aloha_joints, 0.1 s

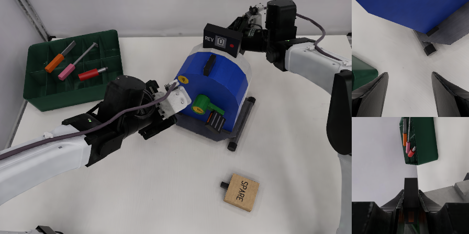R joints 12 133 101 7 -51 70, 529 -33 173, 39 88 -26, -10 -24 -96, 16. L joints -33 85 47 -1 -2 36, 351 109 126, 68 -41 -61, -72 -50 -48, 58. Camera -3 6 703, 50 7 -86, 4 -100 -5
[-0.582, 1.486, 0.828, -0.013, -0.043, 0.628, 0.68, 0.217, 2.325, 1.763, 0.125, -0.889, 1.227, 0.19]

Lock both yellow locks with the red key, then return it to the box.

[-0.750, 1.425, 0.686, 0.224, -0.289, 0.542, 0.68, 0.218, 2.331, 1.765, 0.129, -0.895, 1.219, 0.04]
